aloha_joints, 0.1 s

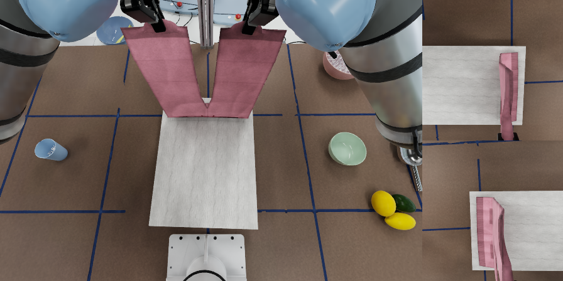R joints 59 -22 107 -137 132 138, 514 -88 525, 3 18 -98, -100 4 -2, 12. L joints -60 -159 -104 -45 -134 -134, 521 77 525, 1 -17 -99, 100 -3 2, 12. Camera 193 -18 797, 34 0 -94, -1 -100 0
[-1.046, -2.782, -1.808, -0.780, -2.343, -2.345, 0.14, 1.034, -0.391, 1.863, -2.393, 2.308, 2.415, 0.13]

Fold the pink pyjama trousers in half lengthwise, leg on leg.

[-0.829, -2.547, -2.028, -0.983, -2.150, -2.575, 0.00, 0.809, -0.632, 2.077, -2.182, 2.114, 2.647, 0.00]
